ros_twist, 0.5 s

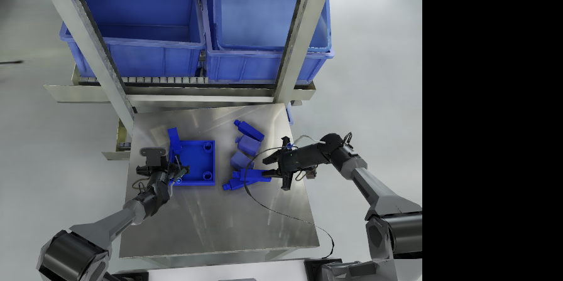R 312 -147 89, 15 62 -77, 98 -19 4, 26. L 379 171 59, 81 -5 -59, 6 100 0, 51. Camera -7 32 849, 49 -1 -87, -6 -100 -2

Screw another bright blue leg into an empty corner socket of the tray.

right_twist: {linear: {x: 0.000, y: 0.001, z: 0.000}, angular: {x: 0.00, y: 0.00, z: 0.01}}
right_gripper: {position: 0.027}
left_twist: {linear: {x: 0.000, y: 0.000, z: 0.000}, angular: {x: 0.00, y: 0.00, z: 0.00}}
left_gripper: {position: 0.051}
